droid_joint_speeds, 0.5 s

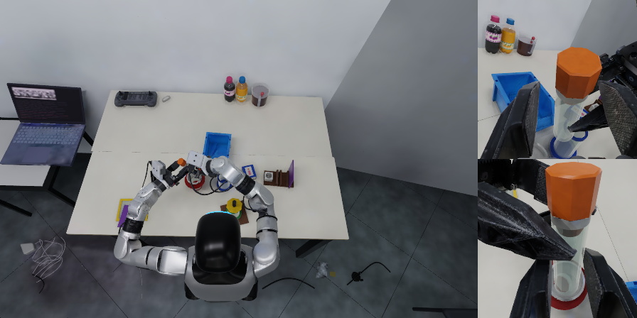R joints -90 -16 39 21 38 57 35, 348 131 222, 23 79 -58, 97 -20 10, 24. L joints -21 64 3 -13 -87 27 -17, 349 149 248, 75 -66 -1, -62 -70 35, 47. Camera -102 -35 1129, 48 -2 -88, 0 -100 2

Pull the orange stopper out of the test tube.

[-0.01, 0.00, 0.02, 0.03, 0.00, -0.03, 0.03, 1.00, 0.15, 0.05, 0.11, -0.04, -0.04, -0.02, -0.06, 0.43]
